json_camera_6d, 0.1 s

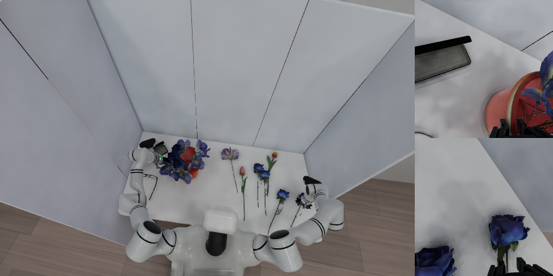R 566 405 1315, 17 48 86, 83 40 -39, 26. L -223 144 1325, 32 19 93, 92 -29 -26, 21. Camera 1361, 1 -53 -85
{"right": {"position": [0.566, 0.405, 1.315], "rotation": [0.535, -0.778, 0.328, 0.827, 0.404, -0.391], "gripper": 0.026}, "left": {"position": [-0.223, 0.144, 1.325], "rotation": [-0.218, -0.938, 0.270, 0.923, -0.288, -0.256], "gripper": 0.021}}

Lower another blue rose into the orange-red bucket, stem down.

{"right": {"position": [0.567, 0.415, 1.330], "rotation": [0.538, -0.775, 0.331, 0.826, 0.408, -0.389], "gripper": 0.022}, "left": {"position": [-0.223, 0.144, 1.324], "rotation": [-0.218, -0.938, 0.270, 0.923, -0.288, -0.256], "gripper": 0.000}}
